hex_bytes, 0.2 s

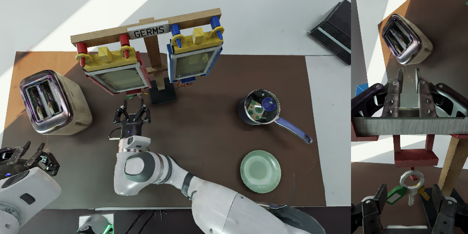R -161 604 156, -5 26 96, 100 -3 6, 68. L -356 394 -22, -41 78 48, 80 56 -21, 24. Camera 763, 2 99 15, 100 -2 0

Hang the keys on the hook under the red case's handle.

86F80466B8008008003AA800800800800800800BB5
